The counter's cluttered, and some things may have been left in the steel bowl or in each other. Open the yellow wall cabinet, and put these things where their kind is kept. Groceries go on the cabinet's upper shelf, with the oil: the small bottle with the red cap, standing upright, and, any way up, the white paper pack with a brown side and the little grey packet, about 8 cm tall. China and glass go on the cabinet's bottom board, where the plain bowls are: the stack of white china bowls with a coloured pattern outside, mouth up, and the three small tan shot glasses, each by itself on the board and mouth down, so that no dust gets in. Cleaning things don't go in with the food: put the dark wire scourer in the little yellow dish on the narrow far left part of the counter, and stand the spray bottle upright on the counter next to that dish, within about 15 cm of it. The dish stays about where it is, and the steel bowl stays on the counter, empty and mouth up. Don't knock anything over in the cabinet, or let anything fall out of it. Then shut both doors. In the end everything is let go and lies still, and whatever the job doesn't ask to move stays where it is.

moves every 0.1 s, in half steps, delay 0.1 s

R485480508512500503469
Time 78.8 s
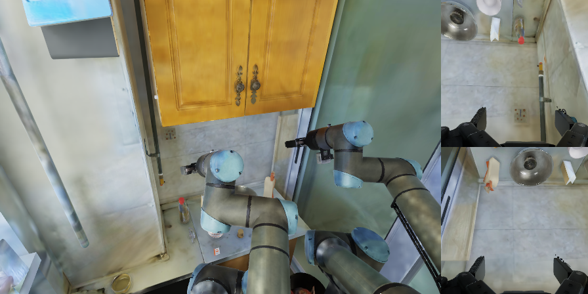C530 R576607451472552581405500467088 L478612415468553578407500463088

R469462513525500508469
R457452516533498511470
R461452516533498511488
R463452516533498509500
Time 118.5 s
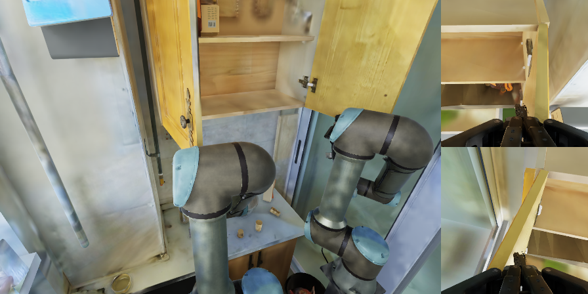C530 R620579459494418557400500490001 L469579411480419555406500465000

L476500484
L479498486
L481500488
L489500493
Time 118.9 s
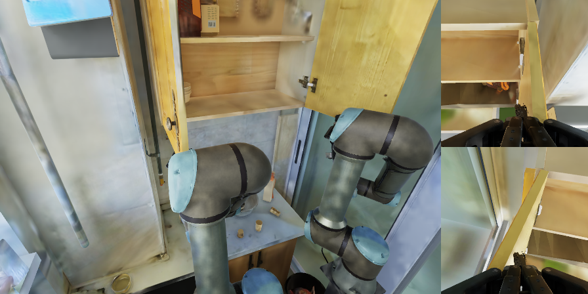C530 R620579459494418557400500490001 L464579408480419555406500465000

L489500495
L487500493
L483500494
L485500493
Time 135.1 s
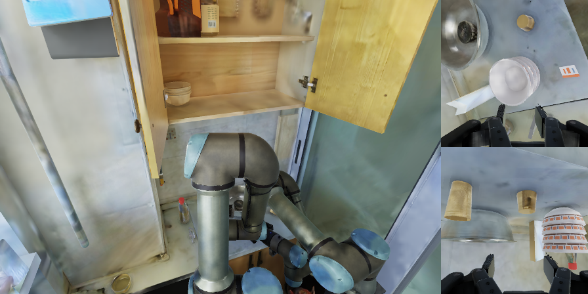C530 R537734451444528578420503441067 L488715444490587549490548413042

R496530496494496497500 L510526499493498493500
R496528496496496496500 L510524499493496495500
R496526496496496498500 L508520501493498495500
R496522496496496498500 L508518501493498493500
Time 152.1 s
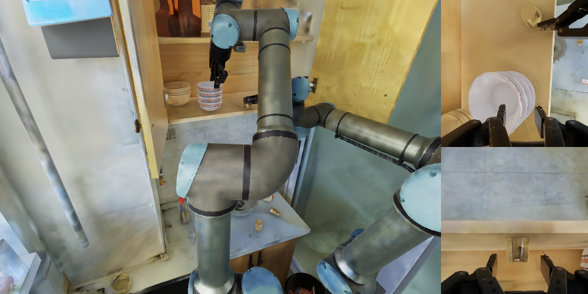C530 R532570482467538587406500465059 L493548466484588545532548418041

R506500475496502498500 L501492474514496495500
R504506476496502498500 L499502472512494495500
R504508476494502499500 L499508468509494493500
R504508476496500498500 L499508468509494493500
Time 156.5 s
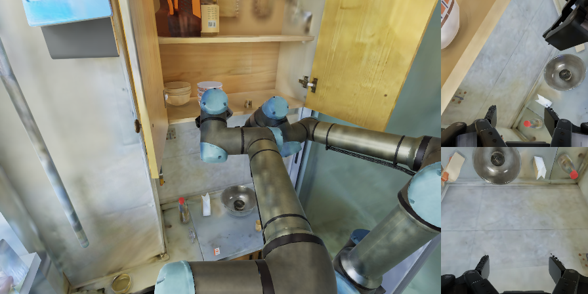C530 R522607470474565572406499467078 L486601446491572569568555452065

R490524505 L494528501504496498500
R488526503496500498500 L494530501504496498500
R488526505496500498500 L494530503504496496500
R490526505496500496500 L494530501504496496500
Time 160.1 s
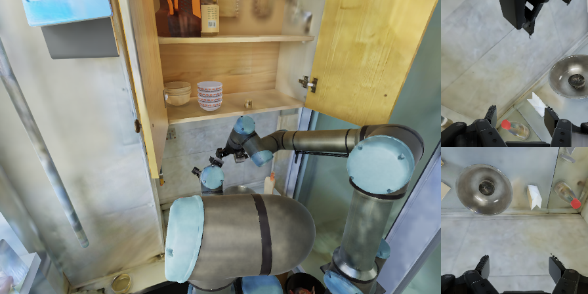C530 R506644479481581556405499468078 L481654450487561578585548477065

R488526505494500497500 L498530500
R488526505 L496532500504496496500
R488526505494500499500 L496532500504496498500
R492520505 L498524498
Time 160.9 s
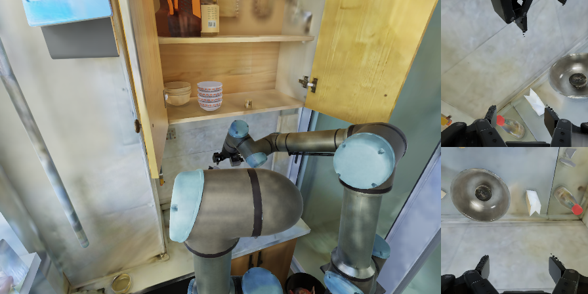C530 R502652481482584552405500468078 L480665450486560579587545482065

R489530507 L496532498504496498500
R489528507496500498500 L498530498504496496500
R490524505496500498500 L498526498
R488524505 L496524498
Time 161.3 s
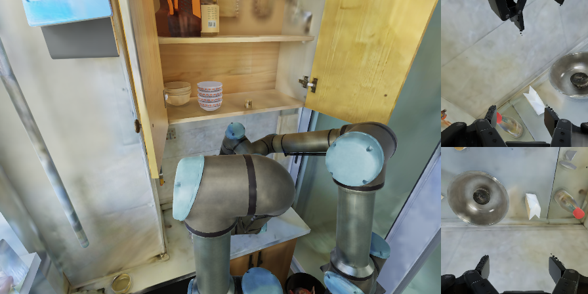C530 R500657483483585550405500468078 L480671449485558580589544485065

R488526505496500498500 L496526498502498498500
R485530508494500499500 L494532497502496498500
R485530508494500499500 L496532496504496496500
R487532507494500497500 L496530496
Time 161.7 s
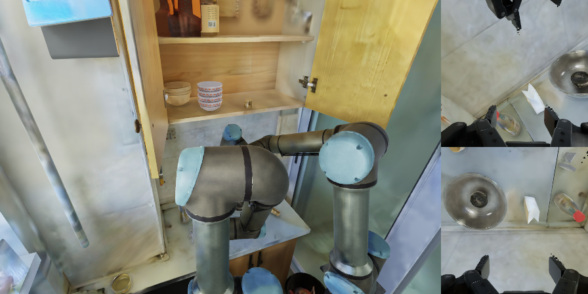C530 R498662484484587547405500468078 L479676449484558580590543487065

R489532507 L496530496504498496500
R490520505 L496520498
R490522505496500498500 L496522498502496498500
R488522505 L496522498
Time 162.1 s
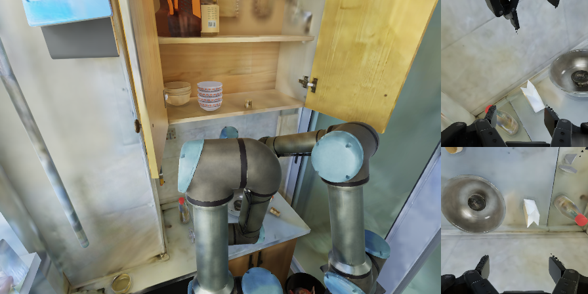C530 R496666485485588545405500468078 L478681448484557581591541489065

R487532507494500499500 L496532496502496498500
R487530507494500499500 L496530496504498496500
R485530510494500499500 L496532496504496496500
R487532509494500497500 L494530497
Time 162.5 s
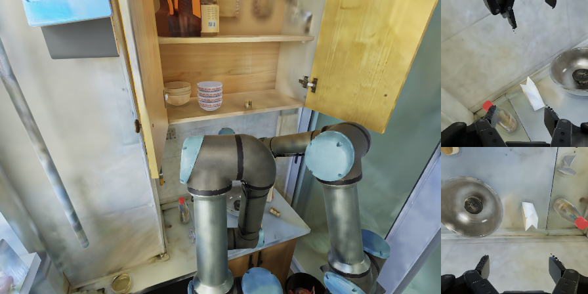C530 R494671486486590541405500468078 L478686448484556581591540491065

R493522507 L496520498502498498500
R492520505 L496520496502498496500
R492522505496500498500 L496524496
R489530507 L494532497502496496500
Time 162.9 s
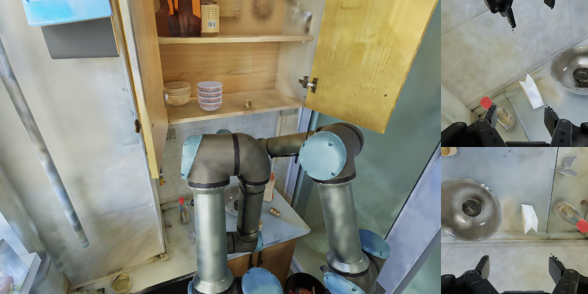C530 R492675488487591539405500468078 L477691447484555582592538493065

R489530507494500499500 L494530497
R489528509494502499500 L494530497504498496500
R489528509494500499500 L494530497504498496500
R491526507 L494526497
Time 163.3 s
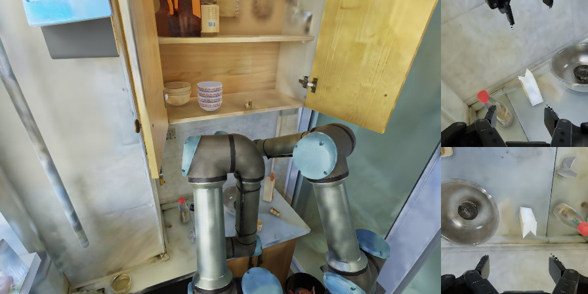C530 R490680489488593536405500469078 L476697446484555582593536495065

R491524507496500498500 L492524497502498498500
R491522507 L491526495504498496500
R491526507494500499500 L489530495504498496500
R490526505494500499500 L489530495504500496500
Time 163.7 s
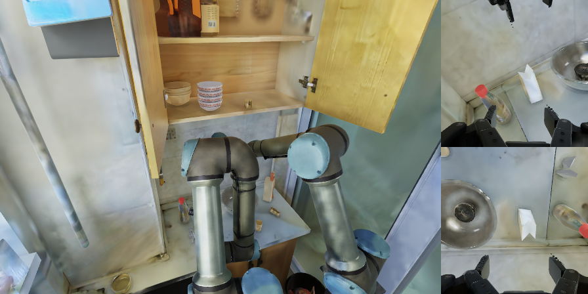C530 R488684490489593534405500469078 L475702446484554583594534497065

R491526507494500497500 L490530497504500496500
R491526507 L489530495
R491526507496500498500 L489530495504498496500
R490522505 L489524495
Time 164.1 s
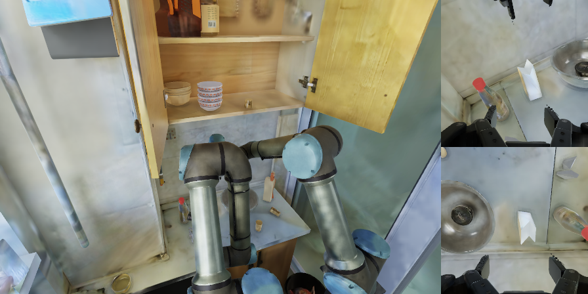C530 R486688492490595531405500469078 L473707445485553584595531497065

R490522505496500498500 L489524495503500494500
R493524507496500498500 L487524495503502494500
R491524507494500499500 L485528493503502494500
R490524505 L485526493504500496500
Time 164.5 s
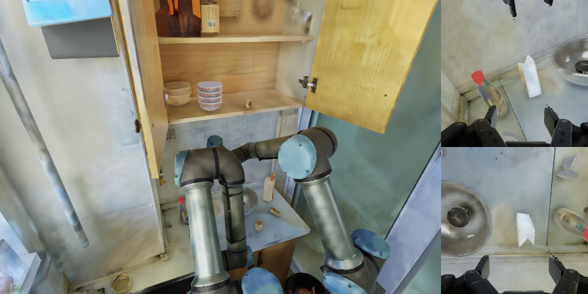C530 R484692493491595528405500469078 L471712444487552585596527498065

R491524507496500498500 L485526493503500494500
R493526507496500498500 L485526493503502494500
R491526507496500496500 L483528494503502494500
R492526505496500498500 L485528493504502496500
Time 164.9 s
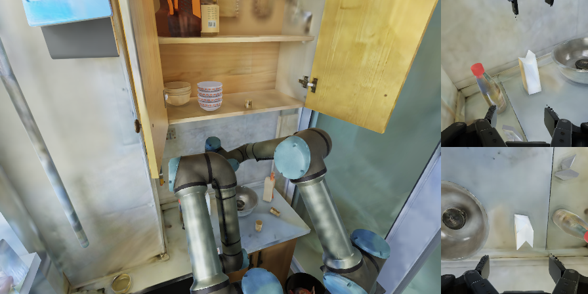C530 R483696494491596526405500469078 L468717442490551586597524498065

R492524505496500498500 L485526493503502494500
R490524503494500499500 L485526493505502493500
R491524507 L483526494505502493500
R493526507496500498500 L483528494505502493500
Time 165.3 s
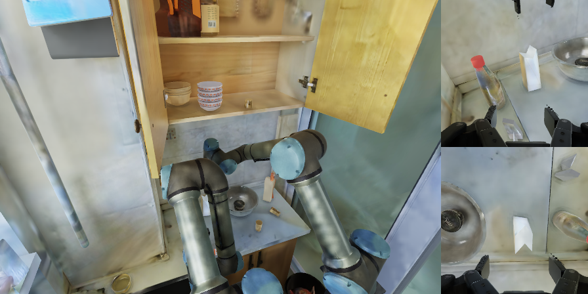C530 R481700495492597523405500469078 L466722441493549587598520497065

R495526507496500498500 L483526494503502494500
R493526507494500499500 L483526494503502494500
R493526507 L483526494504502496500
R492526505496500498500 L483526492505502493500
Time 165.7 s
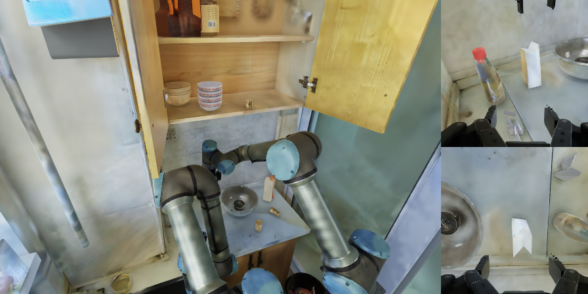C530 R479704496493598520405500469078 L463727440496547588599516496065

R494526505496500498500 L483528494505504493500
R494526505496500498500 L485528495505504493500
R494526505496500498500 L486530497505504493500
R494526505496500498500 L486528497505504491500
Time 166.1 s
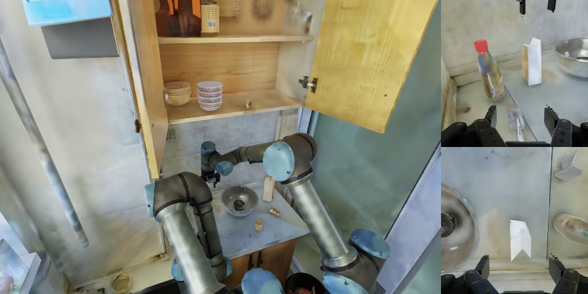C530 R478709497494598518405499469078 L460733439500544590599512494065

R494526505496500498500 L486526497505504491500
R496524504496500498500 L488524497503504494500
R496522504 L490522497504502496500
R496518502496500498500 L490520497504502496500
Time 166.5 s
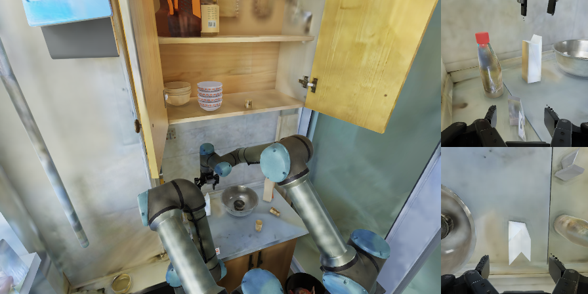C530 R477713498494599515405500469078 L458737438504542591599507492065

R496518502 L492518497504502496500
R498512502 L494510497
R500514502 L496510500502502498500
R500514502498500498500 L496512504
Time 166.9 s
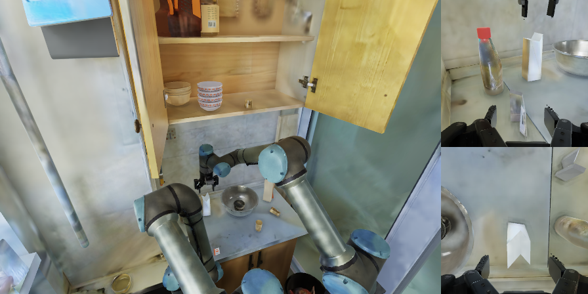C530 R476715498495599514405500469078 L457740438506540592599505491065

R500516502 L496514504502502496500
R500516502 L498512504
R500514502 L498510502502500498500
R498514502498500500500 L498510504502500498500
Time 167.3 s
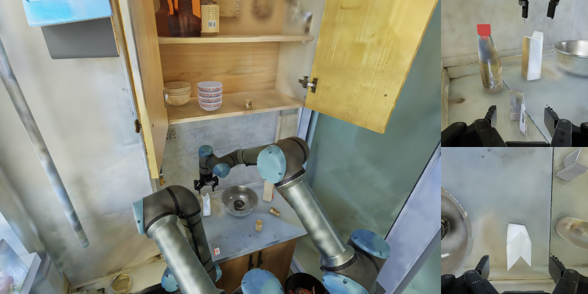C530 R476717498496599513405500469078 L456742439508539592599503490065

R498512502 L498508504
R500512502 L498508504
R502510500 L498508500502502500500
R500510502498500498500 L498508502
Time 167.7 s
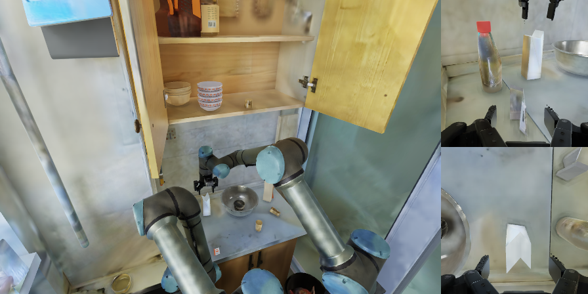C530 R476719499496599512405500469078 L456744439509538592599502490065

R500510500 L498506500
R500510500 L498506502502500498500
R502508500 L498504502
R500510500 L498504502
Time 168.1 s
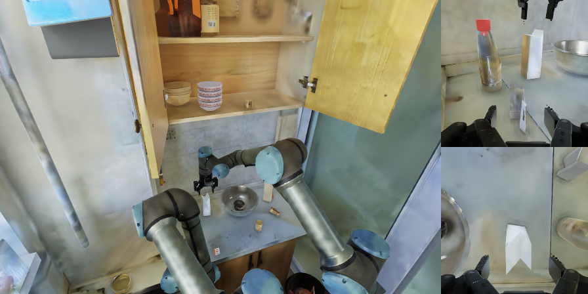C530 R476720499496599511405500469078 L456745440510537592599501489065

R500510500 L498504500
R500510500 L498506500
R500508500 L498506502
R500508500 L498504502502502498500
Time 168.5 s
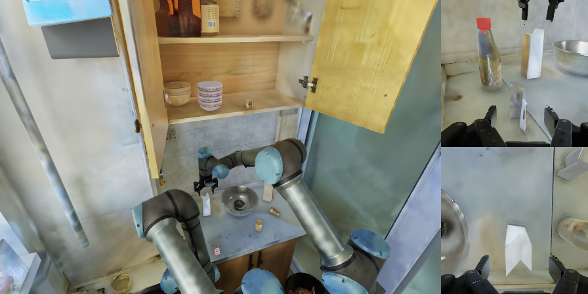C530 R475721499496599511405500469078 L456746440510537592599501489065

R500508500 L498504502
R500510500498500500500 L498504500
R500508500 L498504500
R500506500
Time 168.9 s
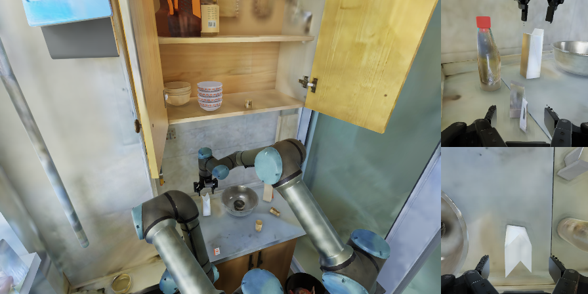C530 R475722499496599511405500469078 L456747440511536593599500488065

R502504500
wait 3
R500512502 L501506512
R500520502 L502510522
R500526504 L505514530500502500500
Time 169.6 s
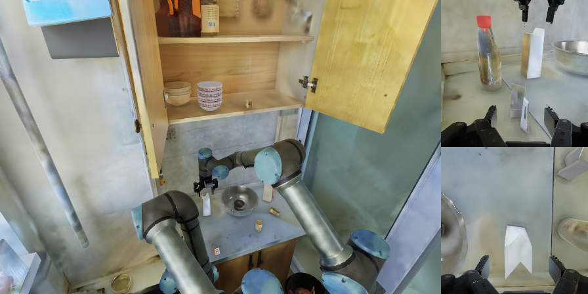C530 R475723499496599510405500469078 L456748441511536593599500488065

R498516502 L504510520
R498518502 L504510520
R498520502 L504512522500502500500
R498526502 L505514530
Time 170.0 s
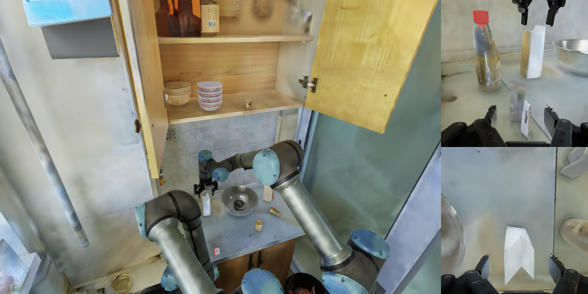C530 R475727499496599510405500469078 L456750445512536593599500487065

R498518502 L504510520
R498518502 L504510520500502500500
R498520504 L504510522
R498526504 L505514530500504500500
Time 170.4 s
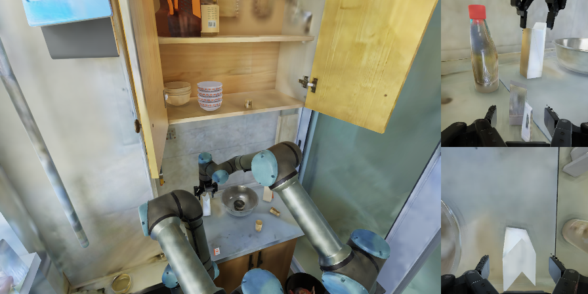C530 R475731500496599510405500469078 L457752449513536592599500486065

R498516502 L504510520
R498516502 L502510520
R498518502 L504510524
R498526504 L505514530500502500500
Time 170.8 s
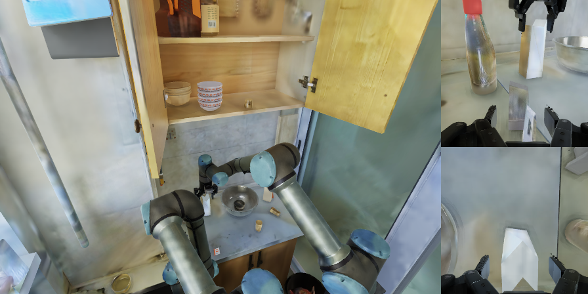C530 R475734500496599510405500469078 L457754454514536592599500485065

R498516502 L504510520
R498508502500500498460 L503504508500502500460
R500500500500500498460 L502500502500502500460
R500500500500500500460 L502500500500502500460
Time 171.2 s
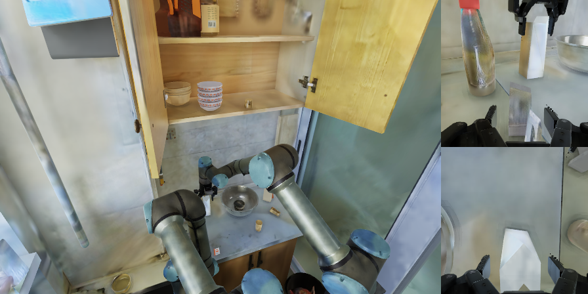C530 R475737501497599510405500469068 L458755457515536592599500484055

R500500498500500500460 L500500500500500500460
R498498500500500500460 L500498500500500500470
R500498500500500500465 L500498502500500500476
R498500500500500500466 L500498502500500500478
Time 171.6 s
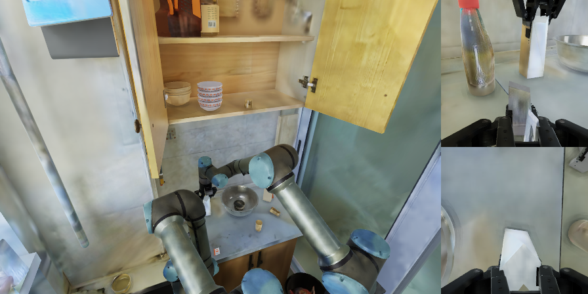C530 R475737501497599510405500469035 L458755457515536592599500484023

R498500498500500500466 L500498502500500500478
L500498502500500500478
hold
hold
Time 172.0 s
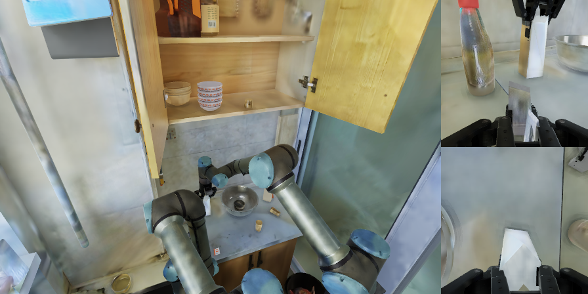C530 R475737501497599510405500469035 L458755457516536592599500483023

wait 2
R500484500 L500482500
R500466500 L500466500
R500442502 L500444500
R498430502 L500436500
R498414502 L498418500
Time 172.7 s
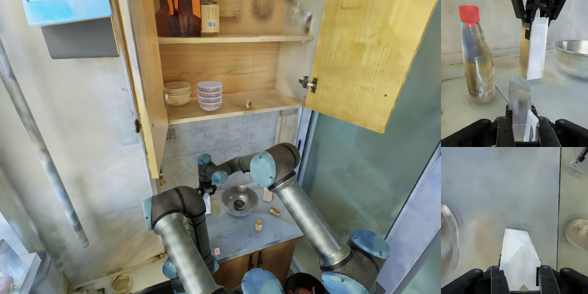C530 R475731500497599510405500469035 L458749457516536592599500483023

R498402502 L498408500
R498430502 L498434500
R498468502 L500472500
R500496502
